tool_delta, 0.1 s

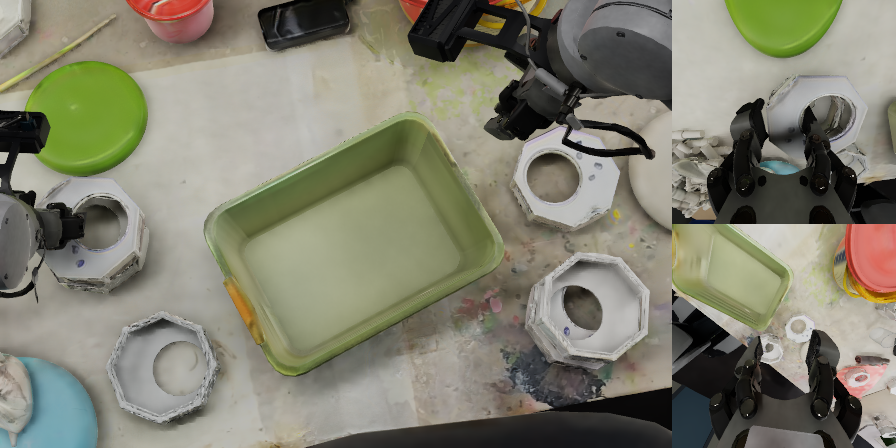R 161 748 309, -22 97 13, 49 -1 87, 62. L -318 961 251, 1 94 34, 100 0 -3, 48. Camera 1027, 0 97 25, 100 0 0

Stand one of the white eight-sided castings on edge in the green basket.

R504487500498505491499 L514505471495502502457
